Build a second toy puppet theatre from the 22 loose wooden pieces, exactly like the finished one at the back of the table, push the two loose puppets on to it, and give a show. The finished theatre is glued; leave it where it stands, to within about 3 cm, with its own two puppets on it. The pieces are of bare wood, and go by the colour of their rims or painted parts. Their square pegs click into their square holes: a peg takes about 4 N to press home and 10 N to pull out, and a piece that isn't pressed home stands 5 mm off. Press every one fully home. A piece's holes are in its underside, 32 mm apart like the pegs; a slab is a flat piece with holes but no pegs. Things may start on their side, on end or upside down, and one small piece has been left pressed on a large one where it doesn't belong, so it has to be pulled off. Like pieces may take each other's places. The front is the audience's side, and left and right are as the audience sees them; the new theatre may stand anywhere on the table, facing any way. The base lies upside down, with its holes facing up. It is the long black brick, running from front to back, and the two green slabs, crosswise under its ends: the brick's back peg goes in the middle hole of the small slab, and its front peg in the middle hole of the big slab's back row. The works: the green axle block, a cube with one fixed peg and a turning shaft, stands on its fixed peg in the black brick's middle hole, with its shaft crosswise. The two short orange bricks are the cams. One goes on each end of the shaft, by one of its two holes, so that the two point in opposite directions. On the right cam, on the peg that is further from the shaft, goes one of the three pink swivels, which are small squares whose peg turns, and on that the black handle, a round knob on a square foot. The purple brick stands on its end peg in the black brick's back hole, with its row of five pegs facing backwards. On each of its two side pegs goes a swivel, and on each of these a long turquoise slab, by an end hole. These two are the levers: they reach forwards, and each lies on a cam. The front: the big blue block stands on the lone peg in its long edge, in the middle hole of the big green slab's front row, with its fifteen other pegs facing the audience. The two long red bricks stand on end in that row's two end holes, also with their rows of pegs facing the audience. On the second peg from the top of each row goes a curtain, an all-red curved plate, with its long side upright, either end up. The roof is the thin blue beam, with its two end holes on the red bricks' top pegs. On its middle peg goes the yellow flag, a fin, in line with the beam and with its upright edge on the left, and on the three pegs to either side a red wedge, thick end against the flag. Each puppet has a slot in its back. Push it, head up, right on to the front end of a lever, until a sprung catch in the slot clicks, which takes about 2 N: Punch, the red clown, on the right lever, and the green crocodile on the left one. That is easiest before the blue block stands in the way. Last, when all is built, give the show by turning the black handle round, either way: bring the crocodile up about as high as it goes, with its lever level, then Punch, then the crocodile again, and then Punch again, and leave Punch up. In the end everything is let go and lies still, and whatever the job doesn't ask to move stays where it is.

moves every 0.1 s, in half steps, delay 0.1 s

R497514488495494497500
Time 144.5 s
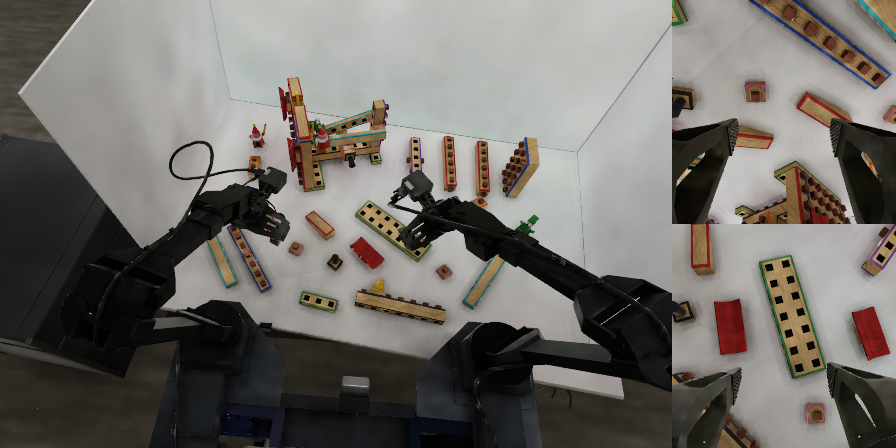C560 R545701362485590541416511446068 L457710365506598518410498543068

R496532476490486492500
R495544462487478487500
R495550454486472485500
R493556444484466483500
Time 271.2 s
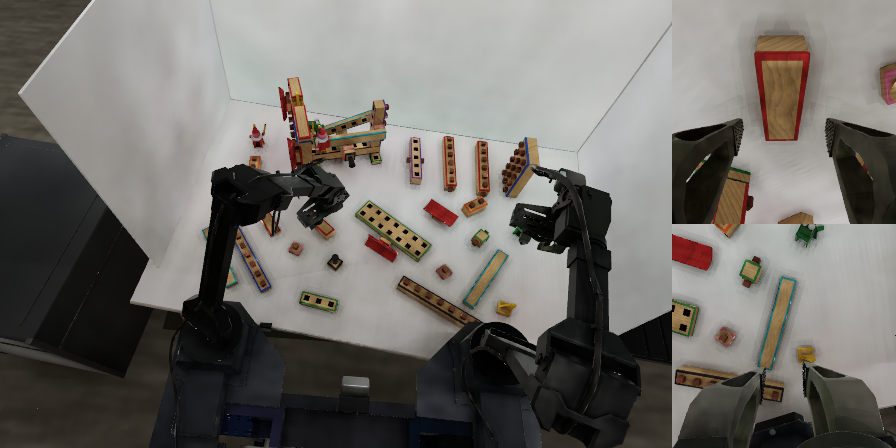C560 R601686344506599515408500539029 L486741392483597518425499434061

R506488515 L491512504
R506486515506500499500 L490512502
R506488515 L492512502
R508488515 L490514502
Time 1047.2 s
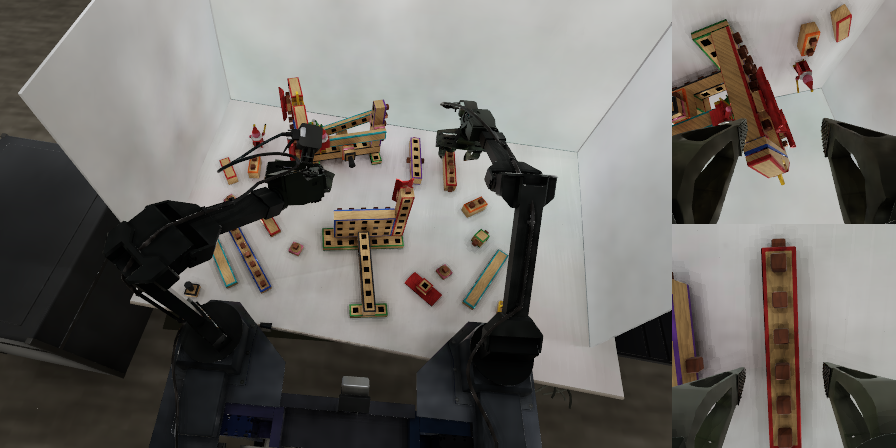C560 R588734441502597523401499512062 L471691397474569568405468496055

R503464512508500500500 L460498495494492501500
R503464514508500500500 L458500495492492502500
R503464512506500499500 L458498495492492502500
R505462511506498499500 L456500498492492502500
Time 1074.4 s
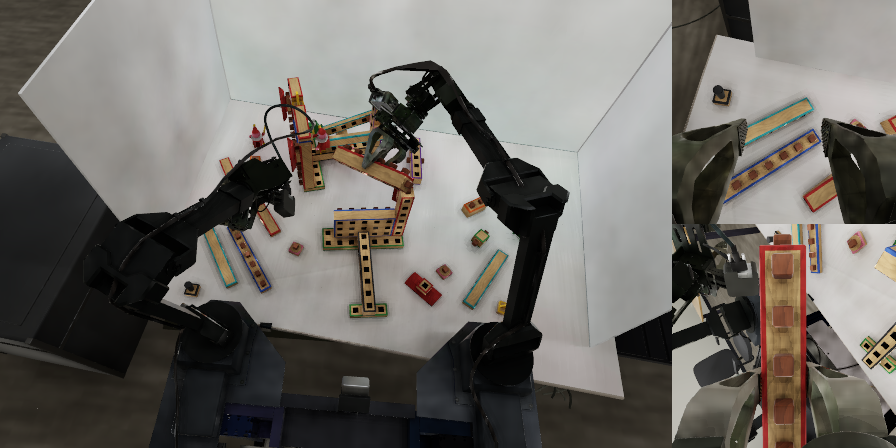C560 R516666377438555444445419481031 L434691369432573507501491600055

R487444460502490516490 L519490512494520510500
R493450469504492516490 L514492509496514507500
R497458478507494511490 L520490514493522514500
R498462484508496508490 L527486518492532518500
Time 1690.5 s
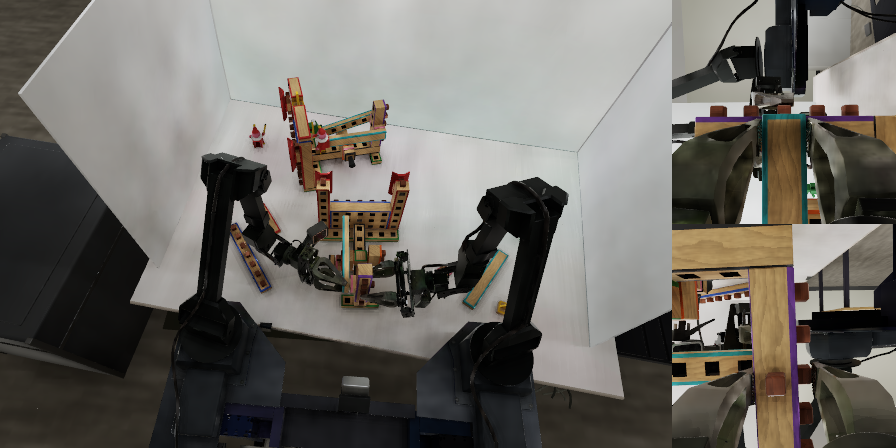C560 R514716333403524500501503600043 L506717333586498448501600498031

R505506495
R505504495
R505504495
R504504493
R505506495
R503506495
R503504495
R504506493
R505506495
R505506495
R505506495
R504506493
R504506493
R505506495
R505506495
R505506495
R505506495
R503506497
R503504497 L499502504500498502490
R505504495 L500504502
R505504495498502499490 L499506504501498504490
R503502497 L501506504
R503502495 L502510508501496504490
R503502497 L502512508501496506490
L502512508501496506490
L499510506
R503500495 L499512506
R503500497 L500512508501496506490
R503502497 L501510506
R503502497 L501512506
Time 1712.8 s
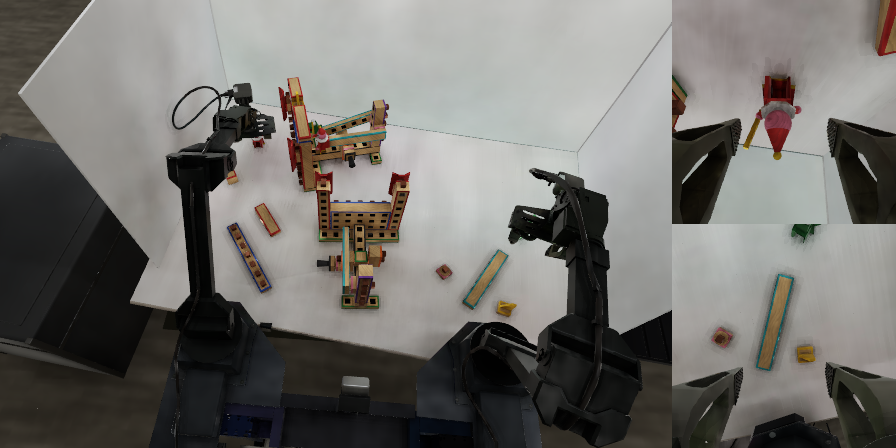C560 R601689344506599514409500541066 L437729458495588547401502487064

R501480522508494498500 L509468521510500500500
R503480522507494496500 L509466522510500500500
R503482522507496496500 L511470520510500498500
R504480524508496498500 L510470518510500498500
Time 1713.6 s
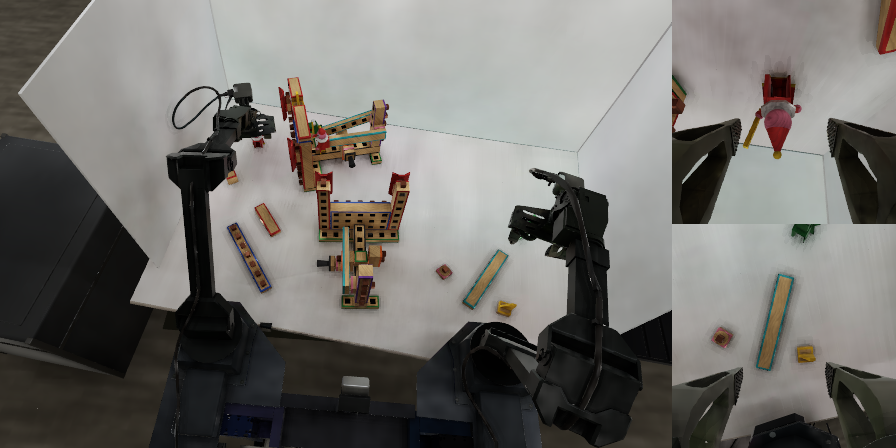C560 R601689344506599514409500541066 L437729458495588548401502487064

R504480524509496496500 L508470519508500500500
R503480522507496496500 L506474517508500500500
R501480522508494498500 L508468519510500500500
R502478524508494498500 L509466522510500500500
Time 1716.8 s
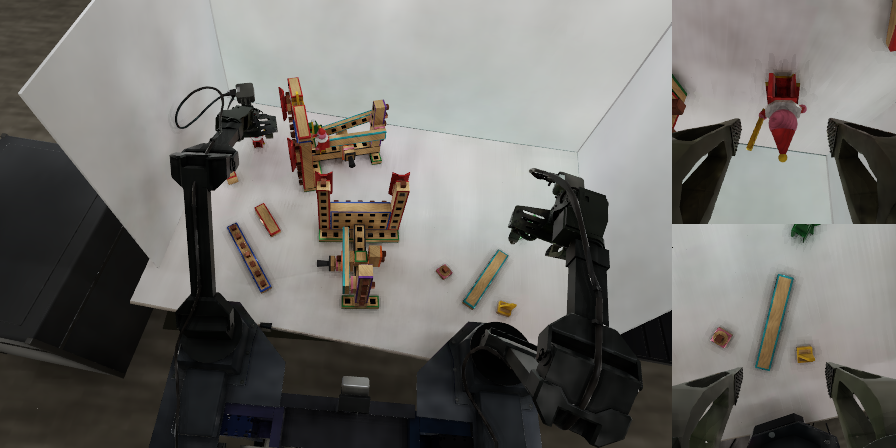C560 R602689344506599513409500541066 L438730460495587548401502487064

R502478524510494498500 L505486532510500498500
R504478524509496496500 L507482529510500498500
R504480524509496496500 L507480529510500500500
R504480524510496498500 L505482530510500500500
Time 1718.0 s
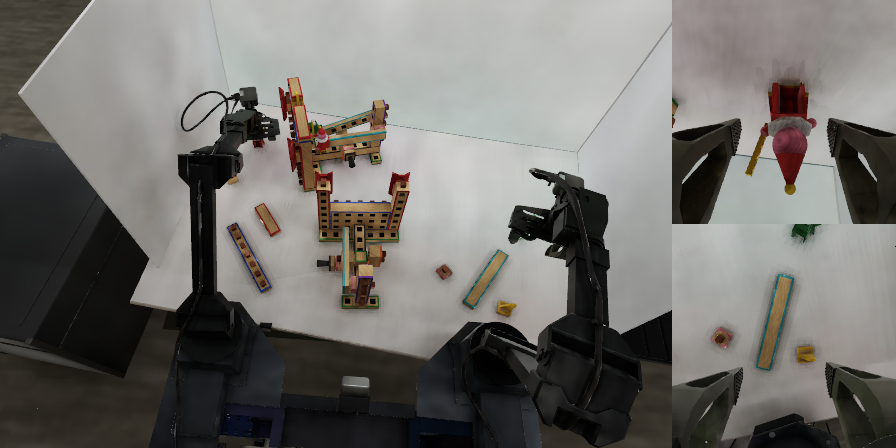C560 R602689344506599514409500541066 L439737464496587548401502488064

R504480524509496496500 L496478528510498500500
R504480524507496496500 L496474528510498500500
R504480524510496498500 L499472529510498500500
R501480522508494498500 L497474530510498498500
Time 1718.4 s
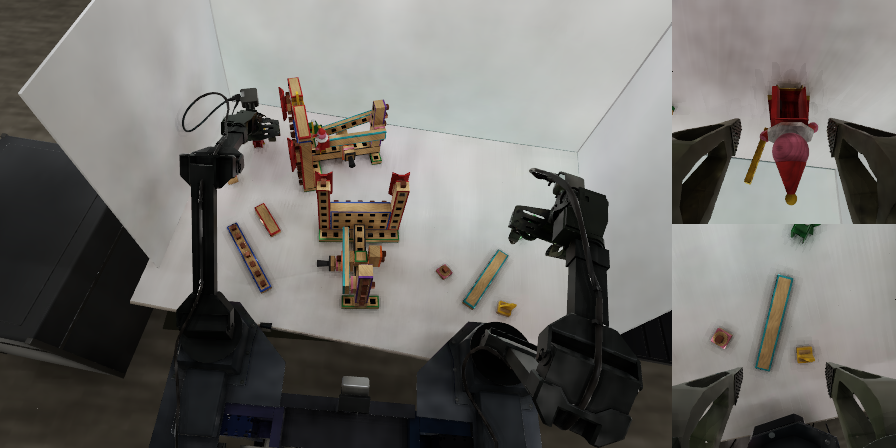C560 R602689344506599514409500541066 L439739465496587548401502488064

R501480522508494498500 L498476527510498498500
R501480522508496498500 L496472526510498500500
R501480522508496498500 L495466524510498500500
R504480524508496498500 L497466523510500500500
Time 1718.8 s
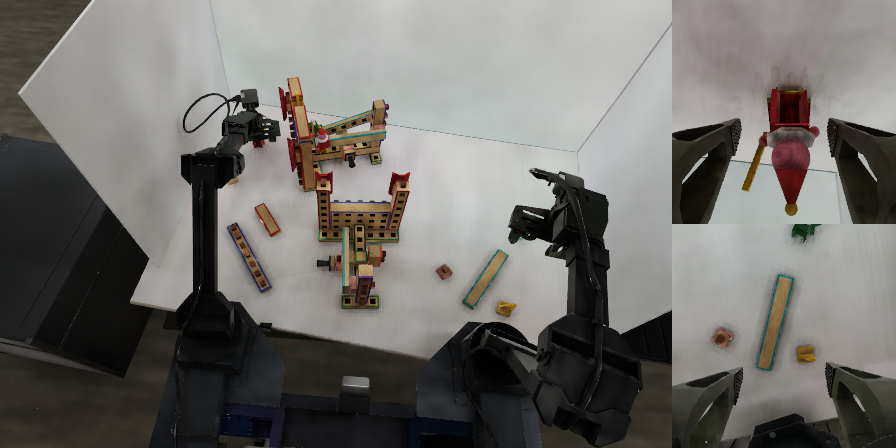C560 R601689344506599514409500541066 L439740466496587548401502488064

R504480524507494496500 L498464525512500499500
R503482522507494496500 L497466523510498500500
R502480524510496498500 L497466521510498498500
R502478524510494498500 L499464523510500500500
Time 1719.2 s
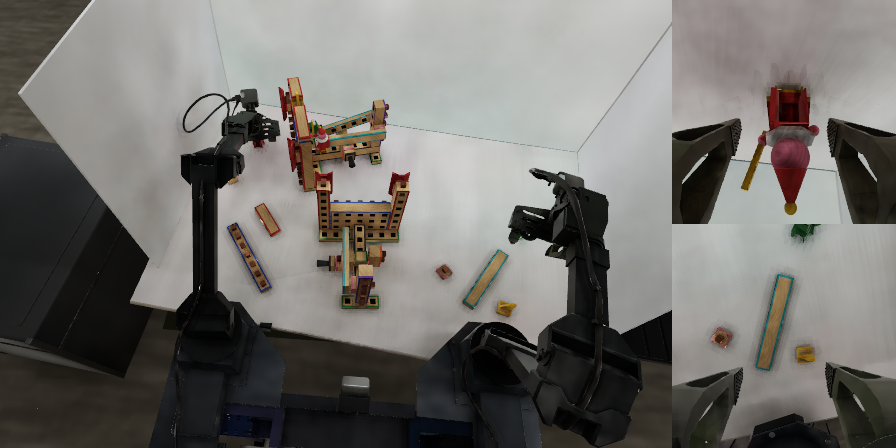C560 R602689344506599513409500541066 L439740466496587549401502488064

R501480522508494498500 L497468521510498498500
R501482522508496498500 L499464523510498500500
R503480522508496498500 L497468521508498500500
R504480524509496496500 L499470521508500500500
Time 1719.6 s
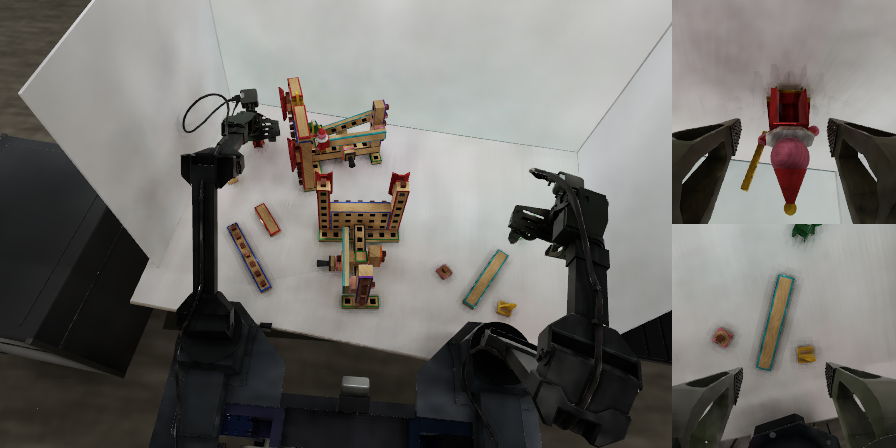C560 R601689344506599514409500541066 L439740466496587549401502488064

R504478524509496496500 L501468520510500500500
R504480524507496496500 L501464522510498498500
R501480522508494498500 L499466521510498498500
R501480522508494498500 L496468519510498500500
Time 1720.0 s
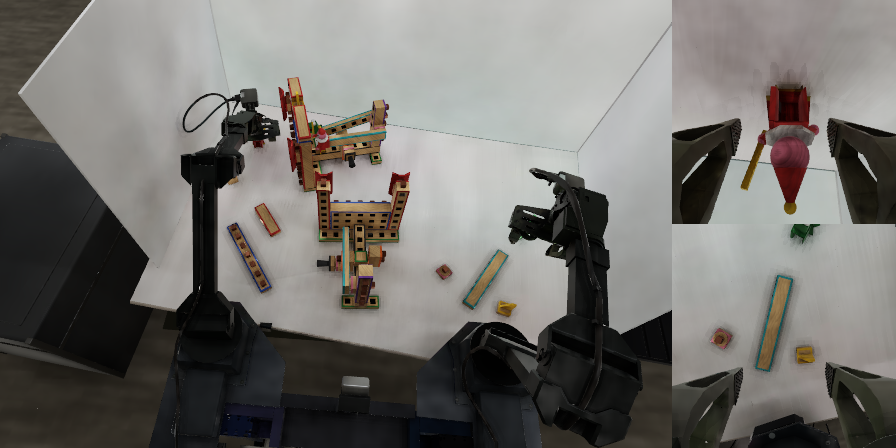C560 R602689344507599514409500541066 L439740466496587549401502488064

R501482522508494498500 L498468519508500500500
R502480524510494498500 L496466519510498500500
R503480522508496498500 L498468519508498500500
R503480522508496498500 L499466521510498500500
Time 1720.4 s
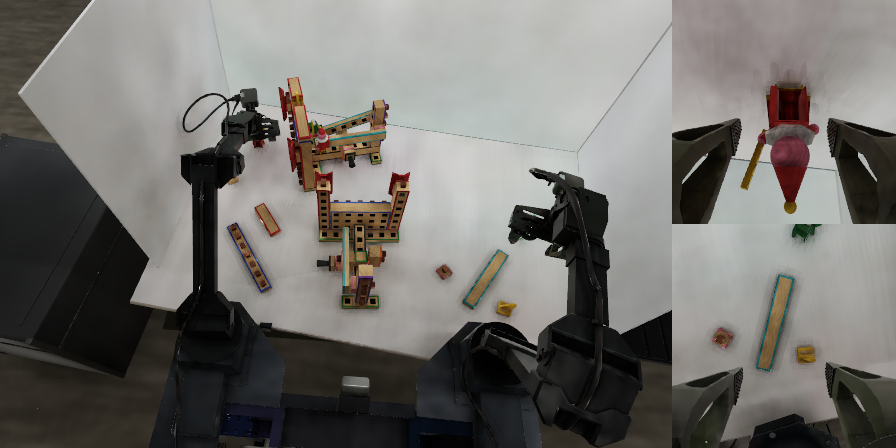C560 R601689344506599514409500541066 L439740466496587549401502488064

R503480522507496496500 L498466519510498498500
R504480524509496496500 L498468519508498498500
R503480522507496496500 L500468518508498498500
R504480524508494498500 L499468521510498500500
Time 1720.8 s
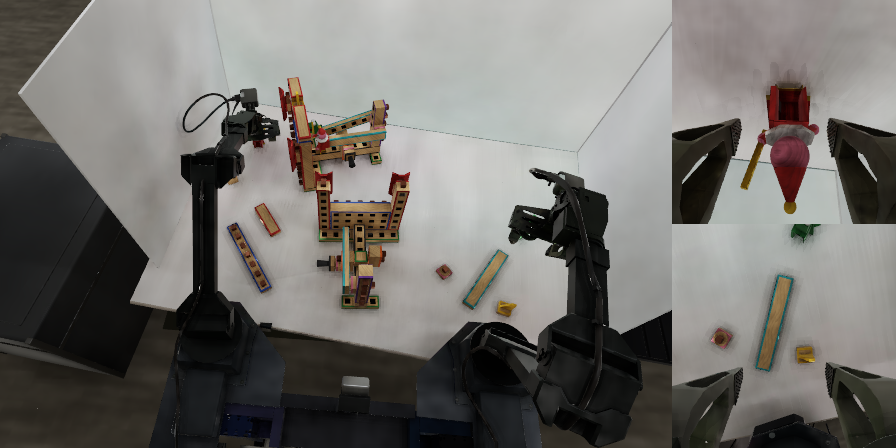C560 R602689344507599514409500541066 L439740466496587549401502488064

R499480523508494498500 L501468520510498498500
R501480522508496498500 L501466520510500500500
R501480522508496498500 L498468519510500500500
R502478524510494498500 L499466521510498500500
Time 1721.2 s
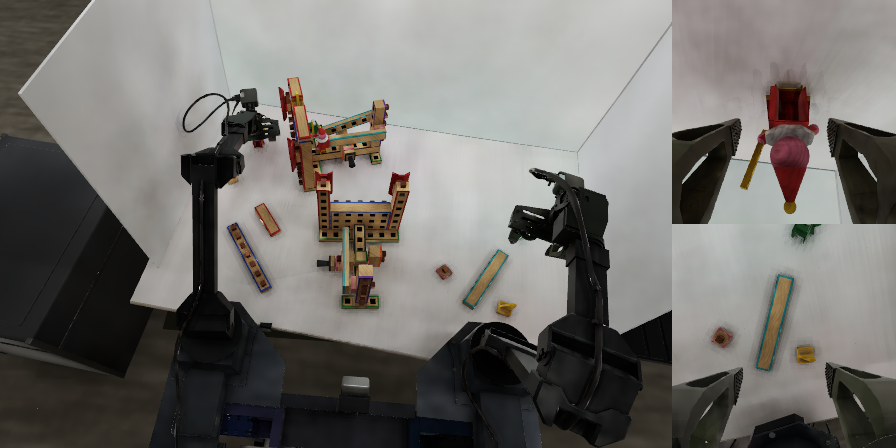C560 R602689344506599514409500541066 L439740466496587549401502488064

R502480524508494498500 L500470516508498498500
R503480522508496498500 L499470515508498498460
R504480524510496498500 L500468516508498498460
R504480524507496496500 L500468516508500500460
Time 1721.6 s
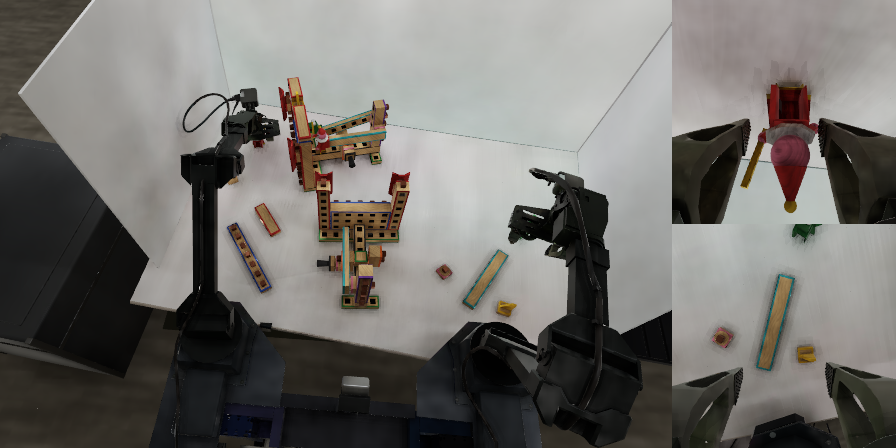C560 R601689344506599514409500541066 L439740466496587549401502488042

R503480522507496496500 L498466519508498500467
R503480522508496498500 L500468518508500500467
R502480524510494498500 L500468518508500500467
R502480524508494498500 L498468519508498498490
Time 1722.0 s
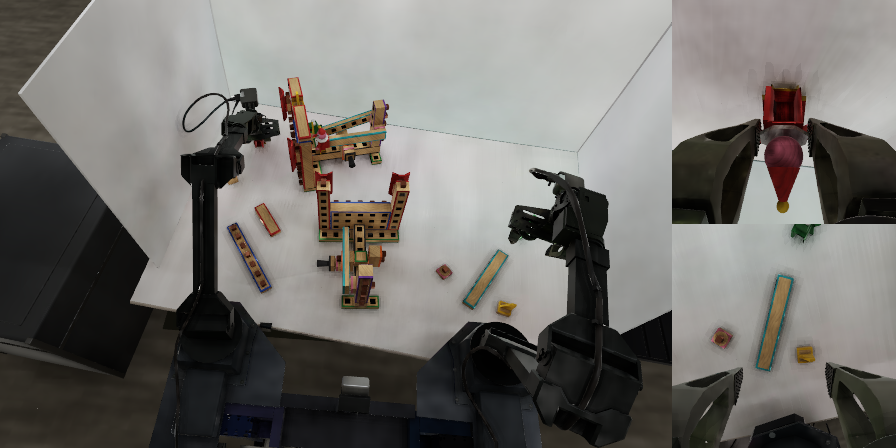C560 R602689344506599514409500541066 L438740466496587549401502488034

R503480522508496498500 L498470517508498498490
R503480522507496496500 L502470516508498498490
R503480522508496498500 L498470519508500500490
R504480524510494498500 L498466519508500500490
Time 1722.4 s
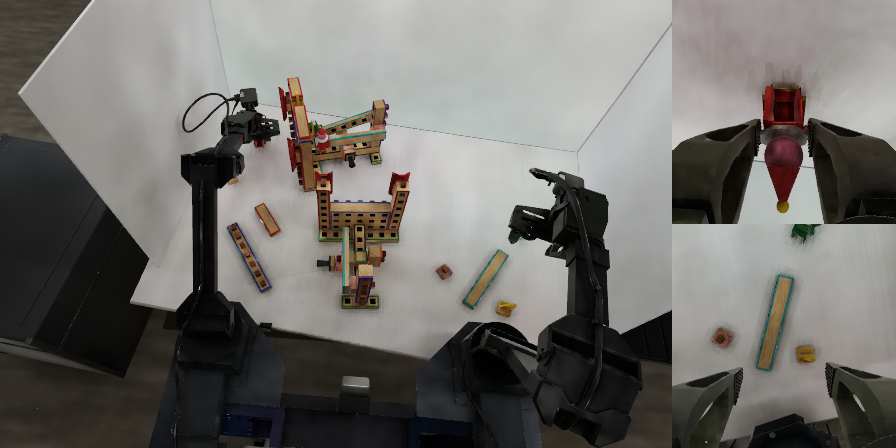C560 R602689344506599514409500541066 L439740466496587549401502488034

R501480522508496498500 L498468519510500500490
R503480522507496496500 L500472516508498498490
R503482522507494496500 L499466521510498500490
R504480524509496496500 L498468517508498500490
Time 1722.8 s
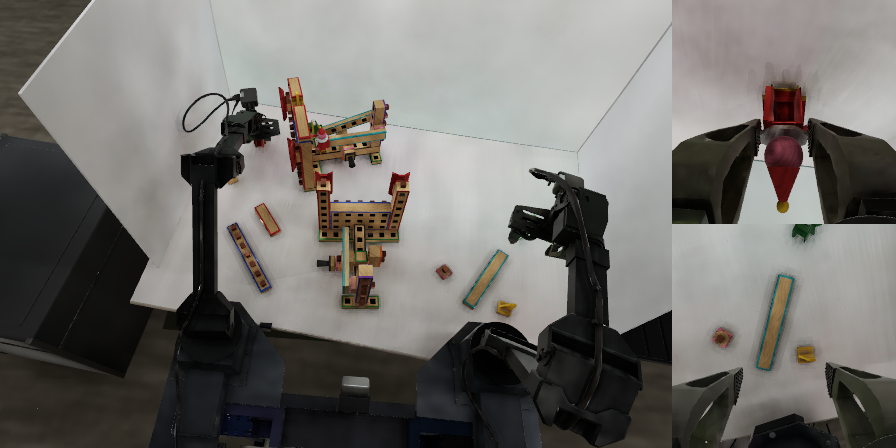C560 R602689344506599514409500541066 L439740466496587549401502488034

R501480522508496498500 L502470518508500500490
R503480522508496498500 L498468519508498498490
R502480524508494498500 L500470518508498498490
R501480522508496498500 L500470516508498498490
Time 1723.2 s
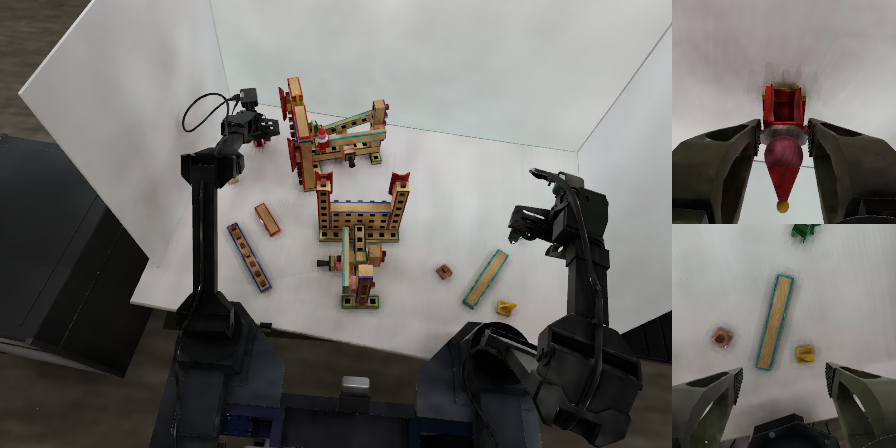C560 R602689344506599514409500541066 L438740466496587549401502488034

R504480524510496498500 L498468519510498500490
R504480524508494498500 L500470516508498500490
R501480522508496498500 L498468517508498500490
R503480522507496496500 L502470518508500498490
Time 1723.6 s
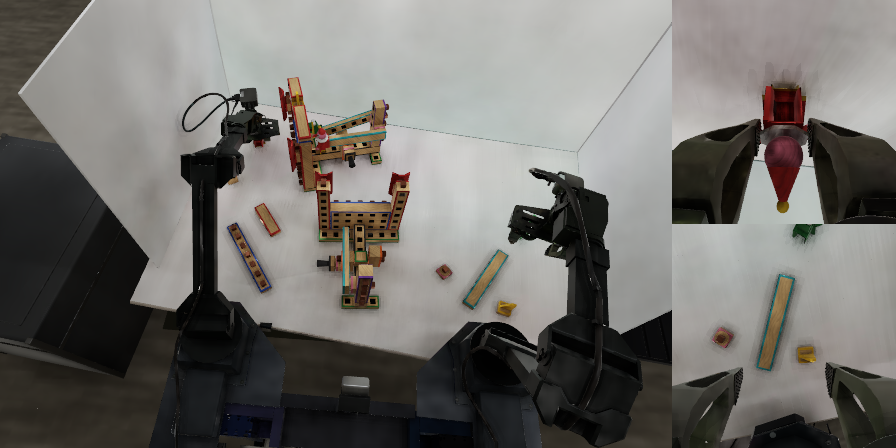C560 R601689344506599514409500541066 L438740466496587549401502488034

R504482524507496496500 L504470518508500498490
R504480524510496498500 L500468518510498498490
R502480524510494498500 L498466519510498498490
R504480524508494498500 L502468518510498498490
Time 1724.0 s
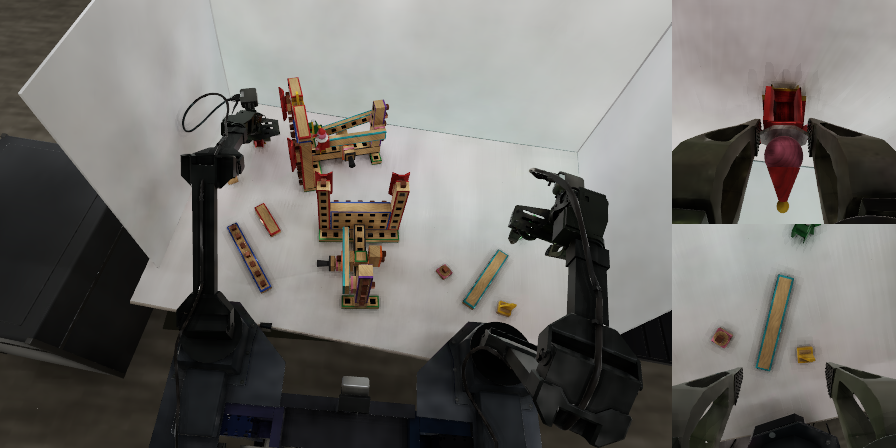C560 R602689344506599514409500541066 L438740466496587549401502488034

R501480522508496498500 L500468518508498500490
R503480522507496496500 L500470516508500500490
R503480522508496498500 L500470516508500500490
R503480522508496498500 L502466518510498498490
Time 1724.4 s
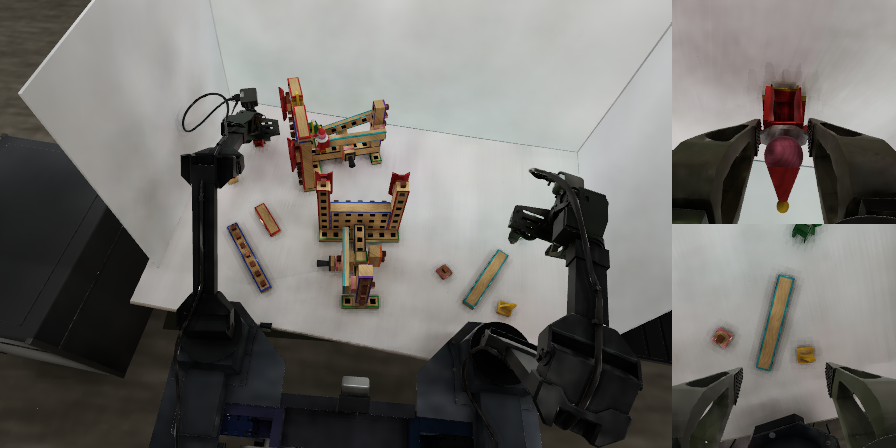C560 R601689344506599514409500540066 L438740466496587549401502488034

R504480524508496498500 L502472516508498498490
R503480522507496496500 L502470516508498498490
R503480522507496496500 L500470516508500500490
R503482522507496496500 L500470518508500500490
R504480524510494498500 L498472517508498500490
R501480522508494498500 L499472515508498498490
R502480524510496498500 L500448518510498498490
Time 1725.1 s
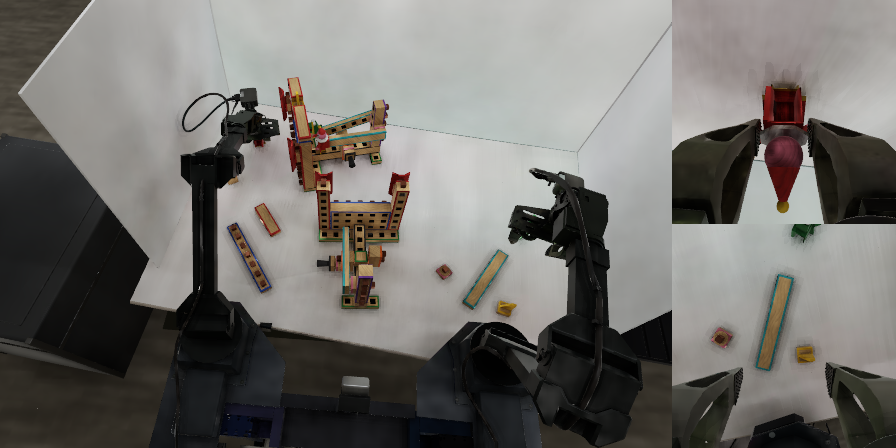C560 R602689344506599514409500541066 L438740466496587549401502488034

R501480522508496498500 L503426520510498498490
R503480522508496498500 L496406517510500500490
R501480522507494496500 L492390518511500504490
R503480522507494496500 L487398513510502508490
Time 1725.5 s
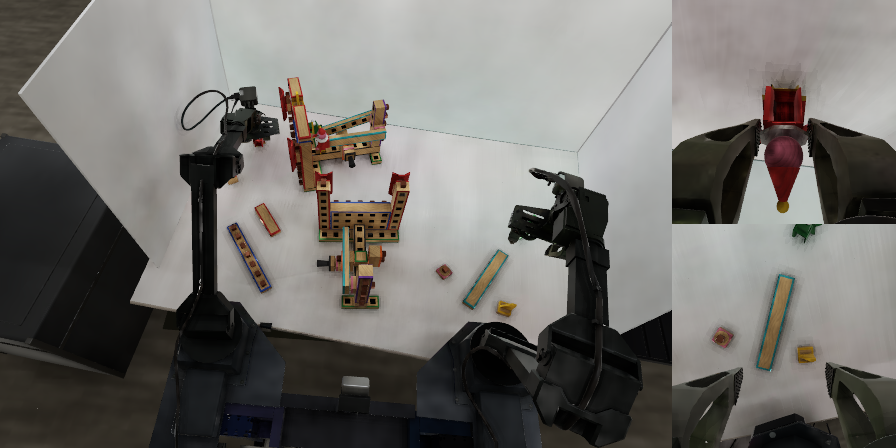C560 R601689344506599514409500541066 L438737465496588547401502488034

R502480524508496498500 L482420502505502511490
R501480522508496498500 L479430497503502512490
R504480524510496498500 L478436495502502510490
R503482522508496498500 L474436496505502511490
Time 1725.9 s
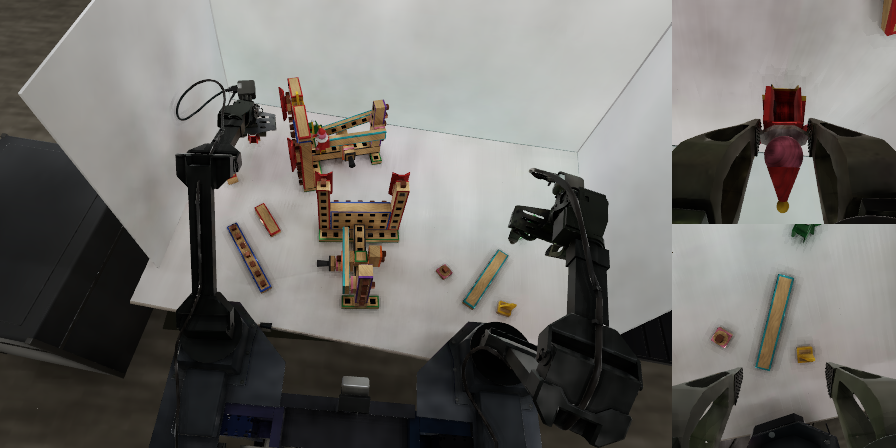C560 R602689344506599513409500540066 L436732463491589544401495490034

R501480522508496498500 L472434496505502511490
R501480522508496498500 L474434496503502514490
R503480522507496496500 L472436496503500514490
R504482524507496496500 L474436494503500514490
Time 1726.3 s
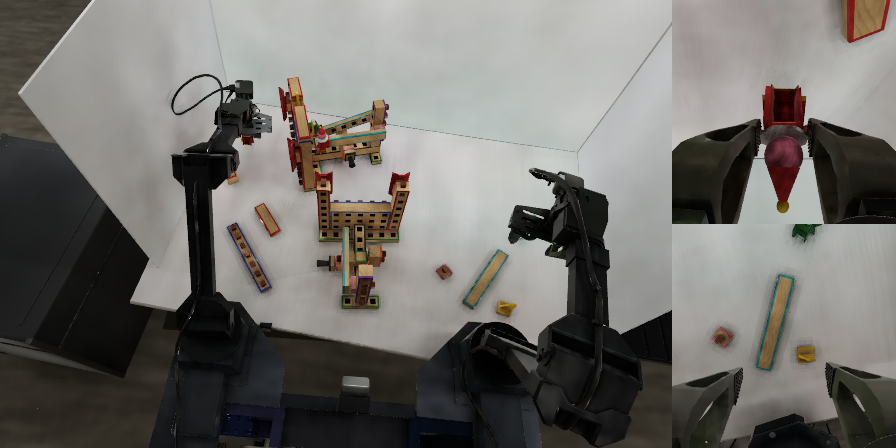C560 R601689344506599514409500541066 L432729459486590540401487493033

R504480524510496498500 L476436495505500511490
R501480522508494498500 L475434498505500511490
R502480524508494498500 L474438496505500511490
R501480522508496498500 L472436494505500511490
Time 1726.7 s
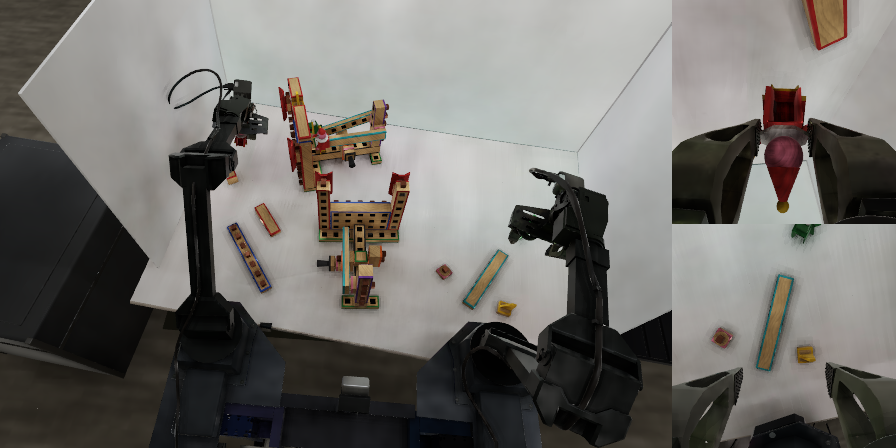C560 R602689344506599514409500541066 L428726456479591537402480495033

R504480524510496498500 L472436494505500511490
R503480522508496498500 L470440493503500512490
R504480524507496496500 L471438492503500514490
R503480522507494496500 L477444497505500511490
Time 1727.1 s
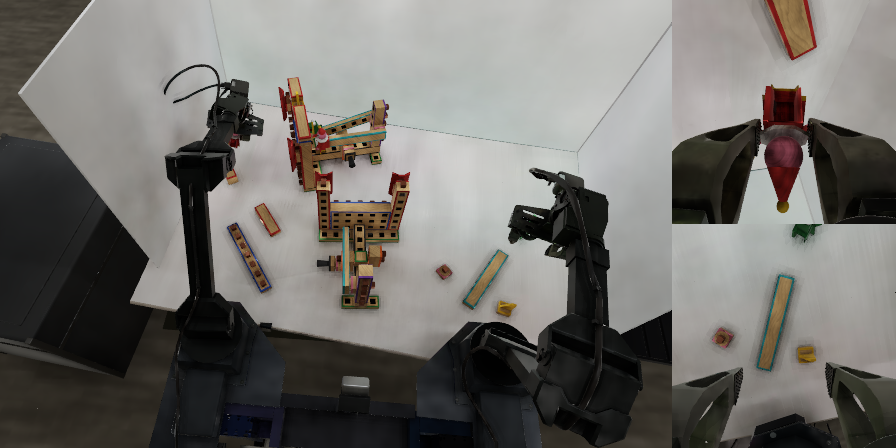C560 R601689344506599514409500541066 L424723452473590533404473497033

R501482522508494498500 L461422482501500520490
R504480524508494498500 L442406464495500532490
R502480524508494498500 L431388452493502541490
R504480524510496498500 L433380452494502543490
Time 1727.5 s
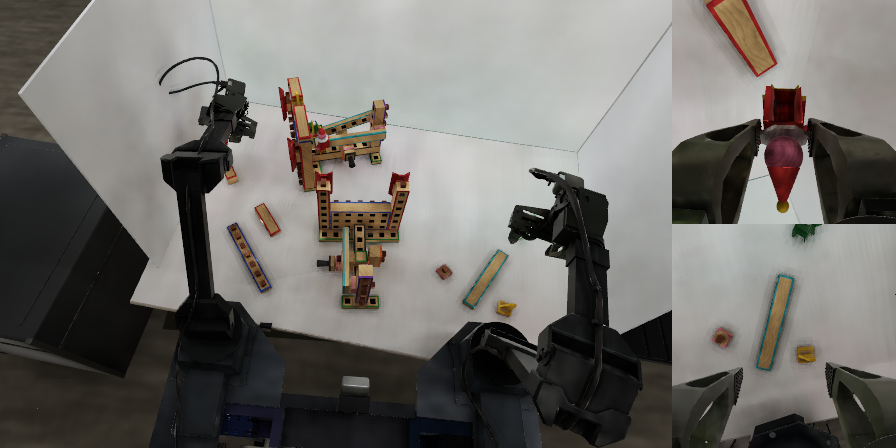C560 R601689344506599514409500541066 L417717446461588527409459500033

R501480522508496498500 L451366466500506543490
R504478524509496496500 L472356476504508542490
R503480522508496498500 L521356520519518528490
R504480524508496498500 L567366556530524516490
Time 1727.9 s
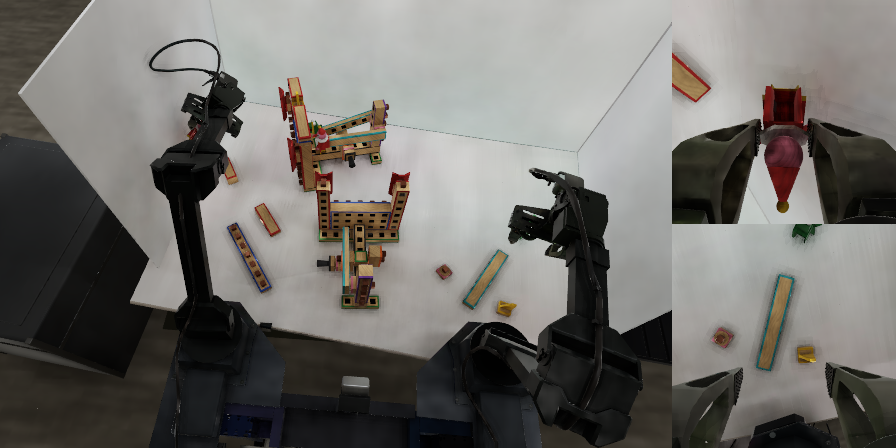C560 R601689344506599514409500541066 L408700439441577524422438506033

R504480524509496496500 L575400556530522503490
R504480524509494496500 L556420546527516500490
R504478524509496496500 L541432536522510497490
R501482522508496498500 L532436532519508495490
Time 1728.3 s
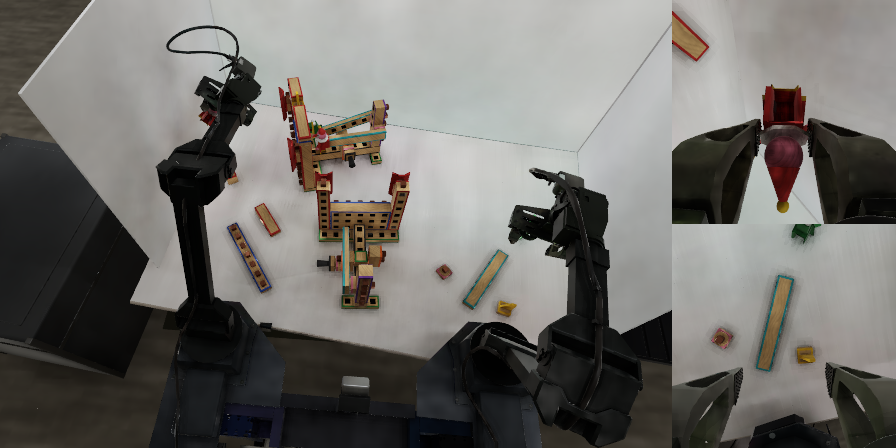C560 R602689344506599514409500541066 L418691445442573537425435510033

R501480522508494498500 L534438531519508495490
R501480522508496498500 L540442532519510495490
R503480522508496498500 L542440531521510495490
R501482522508494498500 L535440529519508495490
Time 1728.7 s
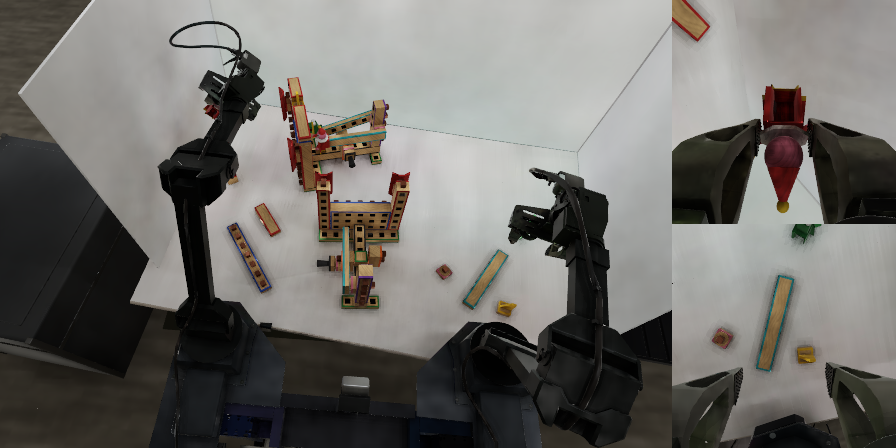C560 R602689344506599514409500541066 L421689448444572542424435510033

R503480522507494496500 L537440528519508495490
R503482522507496496500 L537440528519508495490
R503480520507496496500 L541442527519510494490
R503480522508494498500 L539442528519508494490
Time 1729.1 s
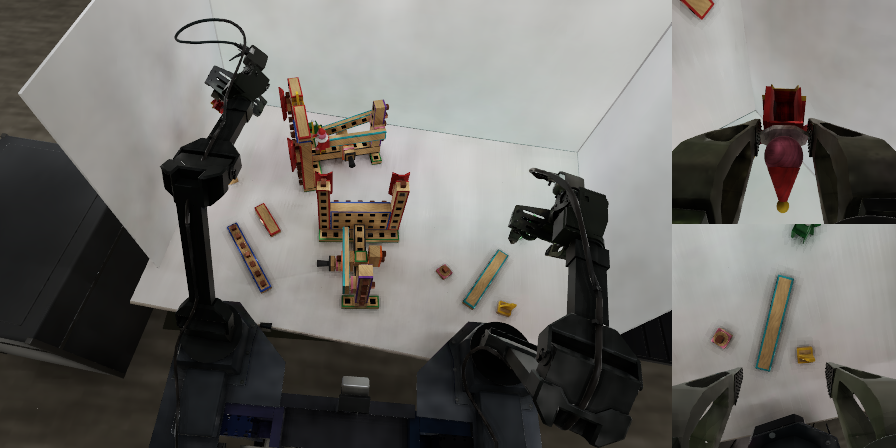C560 R602689344507599514409500541066 L426686451447571547424436511033

R501480522508494498500 L541440527521508493490
R501480522508496498500 L543442527519510494490
R503482522507496496500 L543444527519510494490
R504480524510496498500 L537442526519508494490
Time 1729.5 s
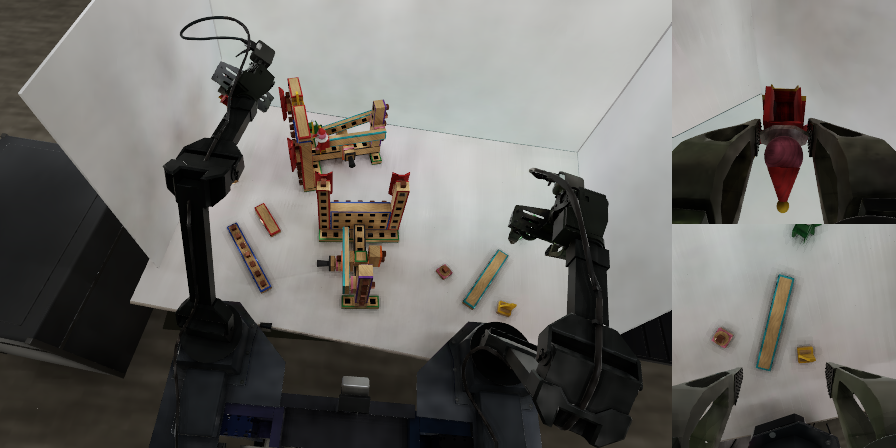C560 R602689344506599514409500541066 L431684454451570552423438512033

R502480524508494498500 L539442526519508494490
R502480524508494498500 L540444523519508494490
R501480522508496498500 L540444523519508494490
R503480522509496496500 L545442524519508494490
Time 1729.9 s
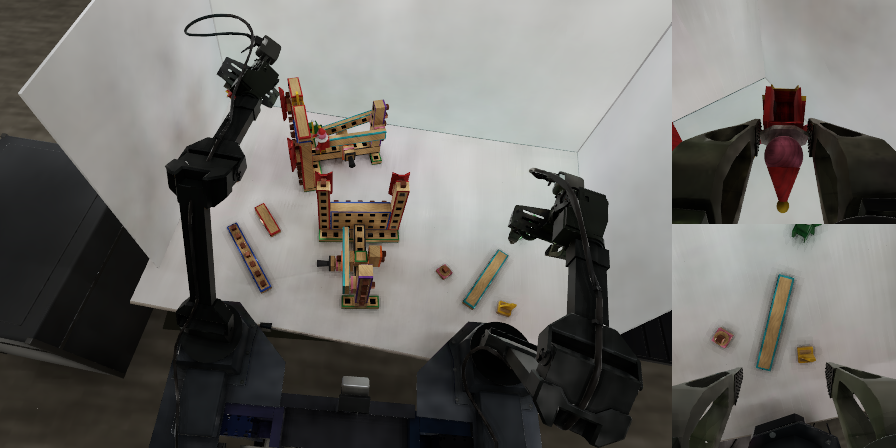C560 R601689344506599514409500541066 L436682456455569556422439512033

R504480524510494498500 L545442524519508494490
R504478524509496496500 L542446523517508494490
R503482522508496498500 L544446523517510492490
R503482522508496498500 L538450522517508492490
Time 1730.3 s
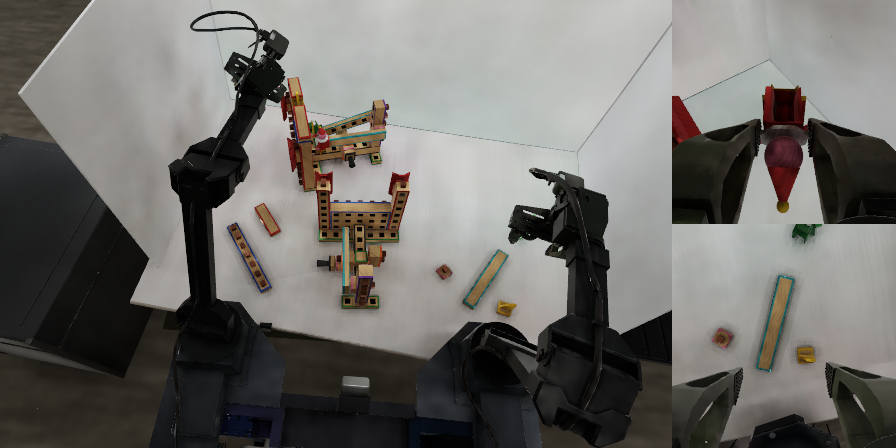C560 R601689344506599514409500541066 L441678458459568561421440513033

R503480522508496498500 L540452521517508494490
R503480522508496498500 L539452520517508494490
R501480522507494496500 L546452520517510492490
R503480522507496496500 L548450520517510492490
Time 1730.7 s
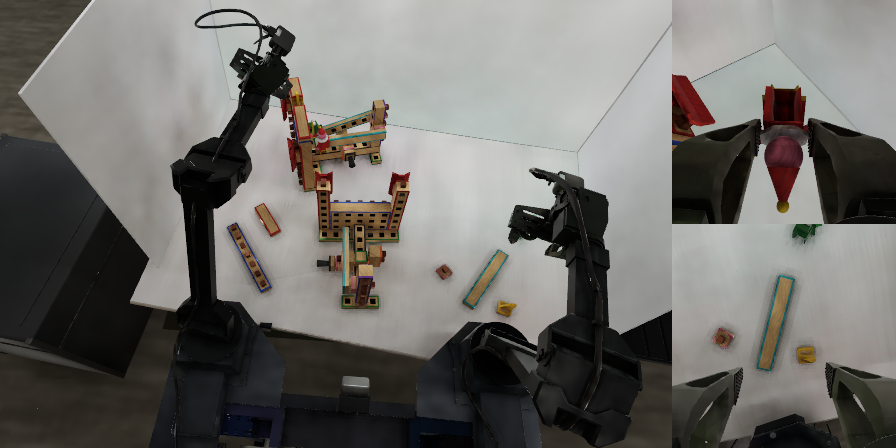C560 R601689344506599514409500541066 L446676460463566565420441514033

R503482522507496496500 L543452519517508492490
R503482522508496498500 L545450518515508492490
R501480522508494498500 L545454518515508492490
R501482522508494498500 L543456517515508494490
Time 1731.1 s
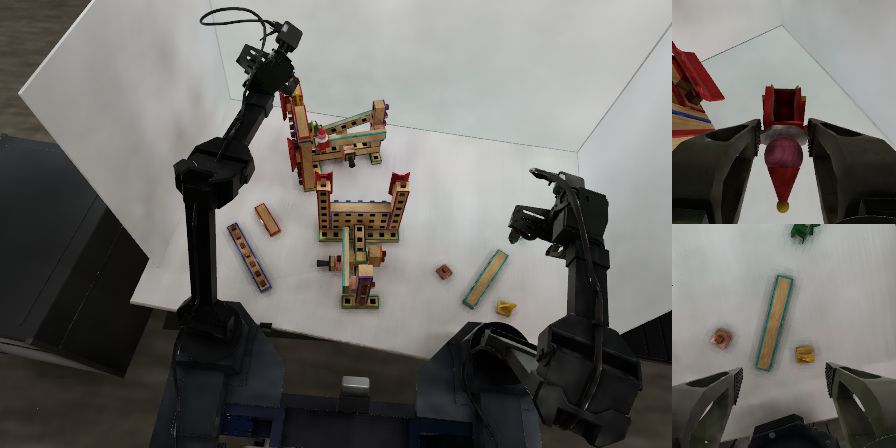C560 R602689344507599514409500541066 L451674462467565569419443515033

R503482522508496498500 L541454515515508494490
R501482522508496498500 L541450515515508492490
R503480522508496498500 L543446517517508492490
R503480522508494498500 L542448515517508492490
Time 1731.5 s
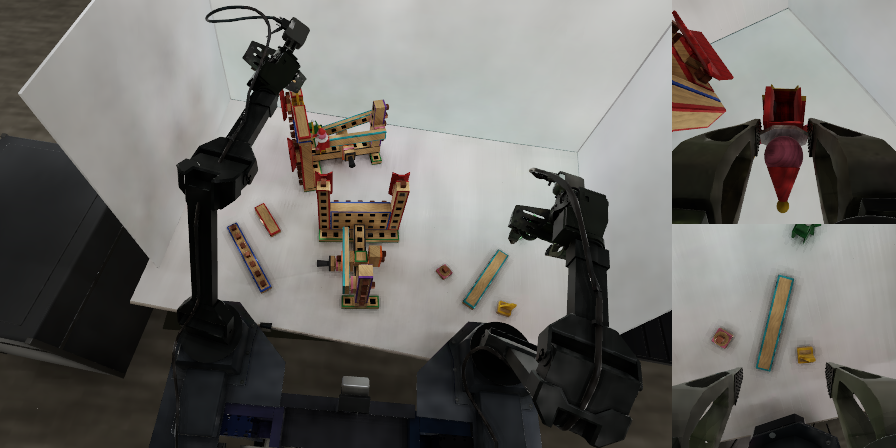C560 R602689344506599514409500541066 L456671464471563572419444516033

R504480524507496496500 L546448514517510492490
R503482522508496498500 L546450514515510492490
R503482522508496498500 L544450514515510492490
R504480524510496498500 L544448512515508492490
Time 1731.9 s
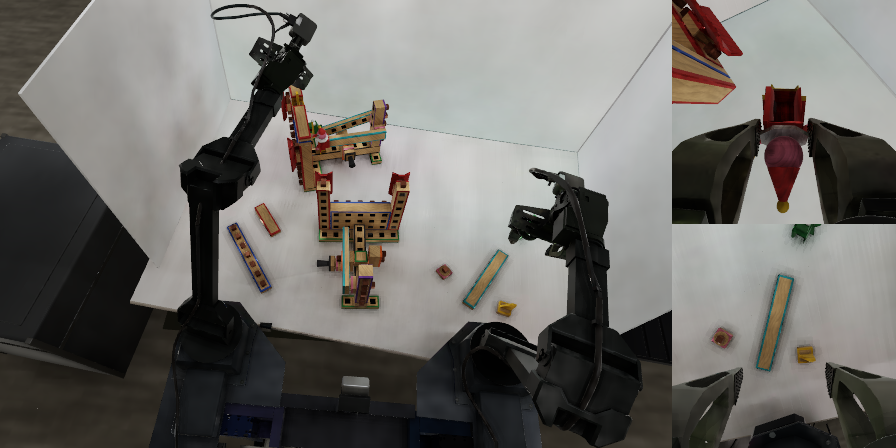C560 R601689344506599514409500541066 L462669465476561575418445518033

R503480522507494496500 L542446511517508492490
R503482522507494496500 L542446511517508492490
R503482522508496498500 L545446510516510490490
R501482522508496498500 L547442509516510490490
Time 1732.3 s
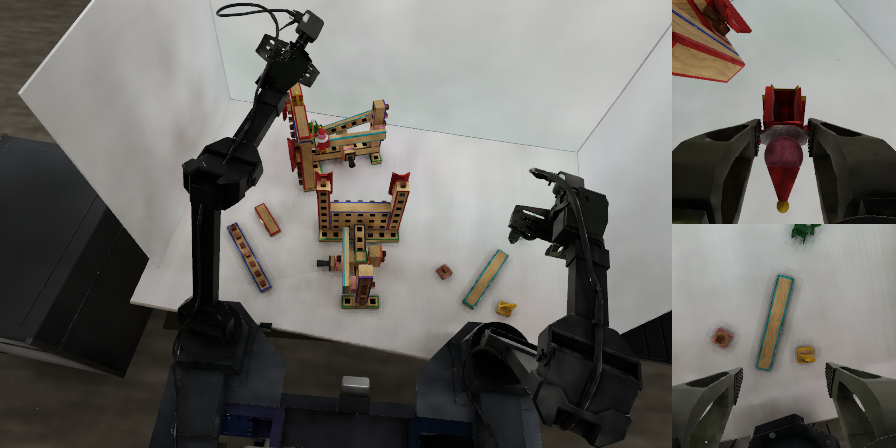C560 R602689344506599514409500541066 L467667466480559578418446519033

R503480522508496498500 L545444508517508492490
R503482520507494496500 L543440508517508492490
R503480522507496496500 L545446506514508491490
R503480522508496498500 L543444506514508491490
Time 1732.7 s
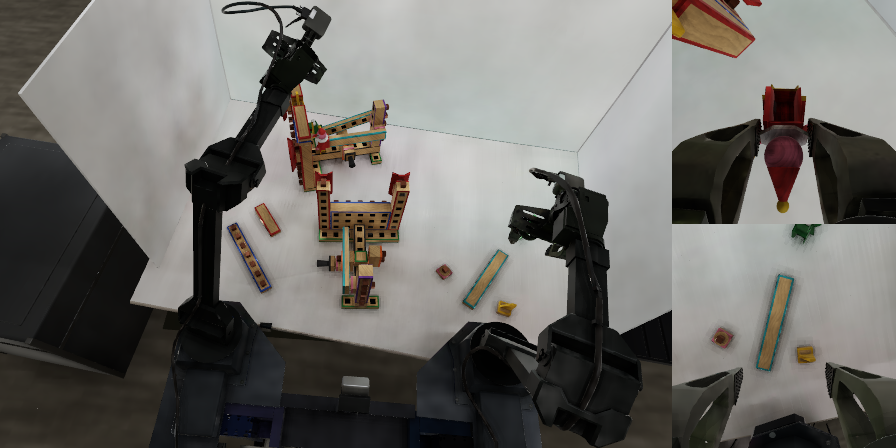C560 R602689344506599514409500541066 L472663467485557581417448521033

R501482522508494498500 L574426507522516487490
R502480524510494498500 L600408507527522483490
R504480524508496498500 L627394499530528481490
R503482522507496496500 L630388494532528478490
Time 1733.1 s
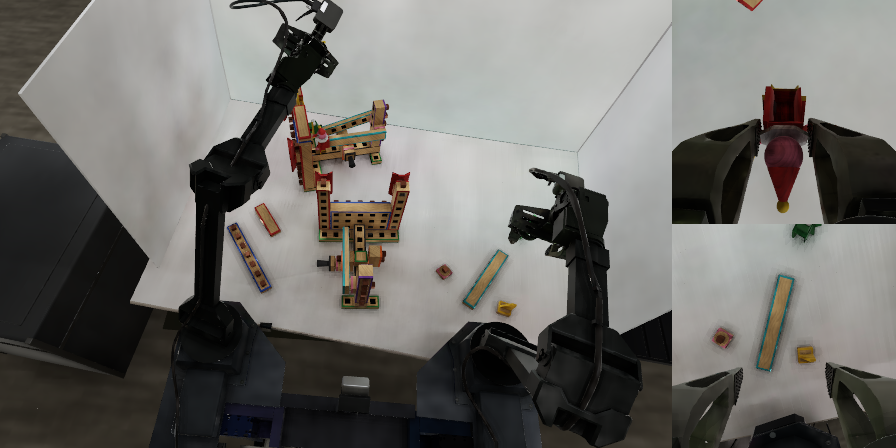C560 R601689344506599514409500541066 L483657468495551586416451524033

R504480524507496496500 L626386487530528479490
R501482522508496498500 L623384484530528479490
R501480522508494498500 L581408485523518482490
R502480524508494498500 L543436490516510488490
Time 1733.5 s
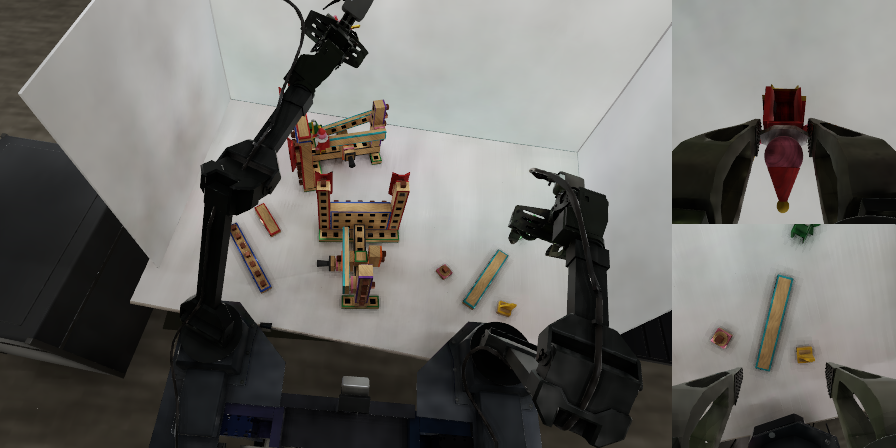C560 R602689344506599514409500541066 L503644466513539591416455531033

R504482524508494498500 L516456496510504491490
R501482522508494498500 L508456498509502494490
R504482524508496498500 L504456499509500494490
R503482522507496496500 L503460497509500494490
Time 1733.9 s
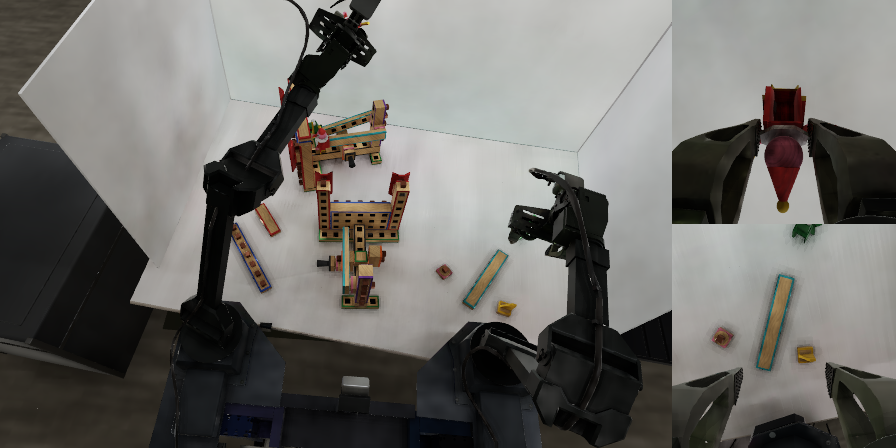C560 R601689344506599514409500541066 L507643466516537591416456532033

R504480524510496498500 L503462497509500494490
R503480522508496498500 L507458496509502494490
R501480522508496498500 L505460497507502494490
R504480524507496496500 L505462497506500492490
